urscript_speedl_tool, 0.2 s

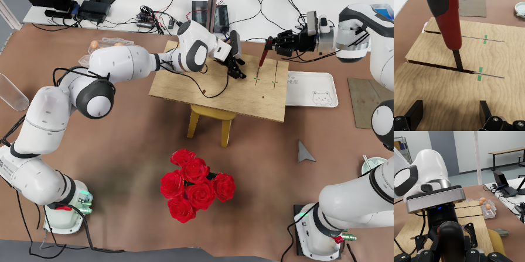R 298 793 775, -95 28 17, 21 13 97, 31. L 222 939 765, 74 68 0, 0 0 -100, 71. Camera 1196, 2 90 44, 100 -2 0

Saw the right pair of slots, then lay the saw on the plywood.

speedl(in_tool([0.000, 0.000, 0.000, 0.00, 0.00, 0.00]), a=5) # right
rq_move(255) # right
speedl(in_tool([0.000, 0.000, 0.000, 0.00, 0.00, 0.00]), a=5) # left
rq_move(52) # left
